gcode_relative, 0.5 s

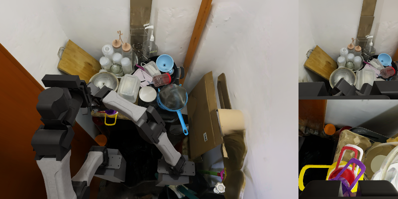R 282 201 175, 24 32 -92, 90 28 34, 1. L 186 210 480, 96 6 -26, 6 -100 0, 26. Camera -130 -50 992, 50 3 -87, 8 -100 2

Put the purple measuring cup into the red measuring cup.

T1 G91 G1 X6.1 Y3.5 Z-11.2 A0.3 B0.1 C0.3 S0.0
T2 G91 G1 X0.0 Y0.0 Z0.0 A0.0 B0.0 C0.0 S25.3
